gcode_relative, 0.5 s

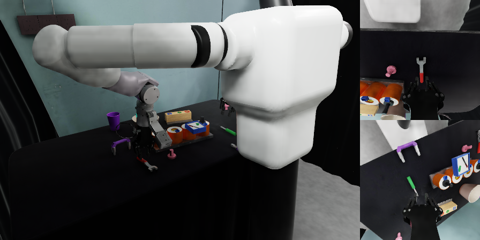R 409 -207 98, 2 28 -96, 31 91 28, 29. L 335 250 48, 17 2 -98, -12 99 0, 28. Camera -438 532 525, 80 -46 -39, -50 -87 -1

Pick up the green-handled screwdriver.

T1 G91 G1 X-7.7 Y-8.6 Z-21.3 A-11.8 B1.8 C15.0 S30.2
T2 G91 G1 X0.0 Y0.0 Z0.0 A0.0 B0.0 C0.0 S29.4
